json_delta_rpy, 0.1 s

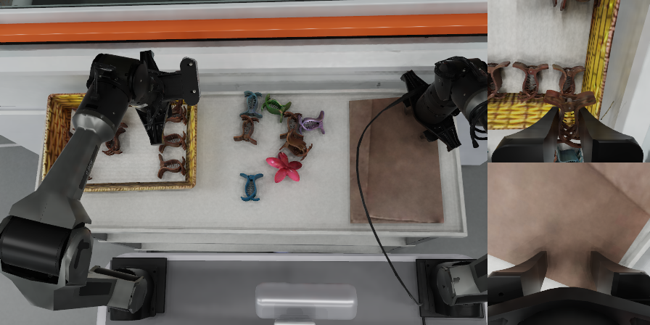R 311 -270 -60, 4 2 -100, 90 44 5, 51. L 332 220 37, 19 -3 -98, 98 9 19, 19. Camera 3 0 846, 25 8 -96, -2 -100 -9

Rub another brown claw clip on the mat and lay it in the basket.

{"right": {"grip": 0.58}, "left": {"position": {"x": 4.0, "y": 15.8, "z": -9.7}, "rotation": {"roll": 0.3, "pitch": 2.2, "yaw": -0.7}, "grip": 0.00}}
